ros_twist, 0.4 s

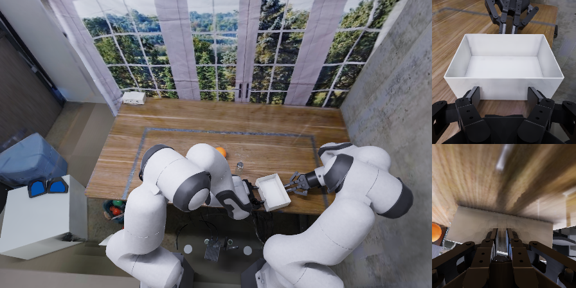R 399 -331 46, -16 81 -56, -92 -32 -20, 13. L 352 -182 43, 29 -77 -56, -94 -35 0, 67. Camera -91 20 1156, 55 3 -83, 6 -100 1

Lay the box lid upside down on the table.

right_twist: {linear: {x: 0.019, y: -0.014, z: 0.040}, angular: {x: 0.00, y: 0.00, z: 0.00}}
right_gripper: {position: 0.013}
left_twist: {linear: {x: 0.016, y: -0.011, z: 0.038}, angular: {x: 0.00, y: 0.00, z: 0.00}}
left_gripper: {position: 0.067}
